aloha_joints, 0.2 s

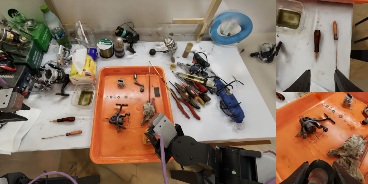R joints 71 65 17 10 20 15, 155 -49 102, 57 57 -59, 71 -71 0, 29. L joints 28 88 64 -80 27 117, 217 341 155, 4 -49 -87, -100 -9 1, 29. Camera 55 13 567, 47 -5 -88, -6 -100 3
[0.494, 1.527, 1.121, -1.396, 0.469, 2.035, 0.33, 1.231, 1.134, 0.294, 0.166, 0.357, 0.269, 0.32]

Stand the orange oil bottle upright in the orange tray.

[0.494, 1.527, 1.121, -1.396, 0.469, 2.035, 0.33, 1.231, 1.141, 0.290, 0.175, 0.359, 0.268, 0.25]
